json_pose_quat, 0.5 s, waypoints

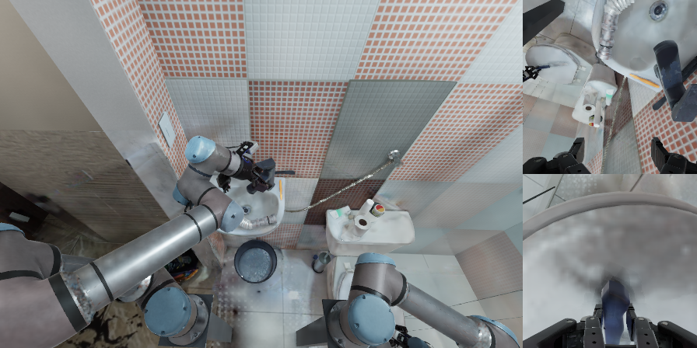R 45 -703 -604, 51 34 -79, -54 84 0, 30. L 420 21 302, 28 -60 -75, 91 42 0, 78. Camera -78 17 940, 63 2 -78, 3 -100 0
{"right": {"position": [0.045, -0.703, -0.604], "rotation": [0.311, -0.266, 0.908, 0.093], "gripper": 0.030}, "left": {"position": [0.420, 0.021, 0.302], "rotation": [0.300, 0.502, 0.788, -0.192], "gripper": 0.078}}

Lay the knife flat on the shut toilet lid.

{"right": {"position": [0.046, -0.700, -0.608], "rotation": [0.313, -0.265, 0.907, 0.095], "gripper": 0.000}, "left": {"position": [0.420, 0.021, 0.303], "rotation": [0.300, 0.503, 0.788, -0.192]}}
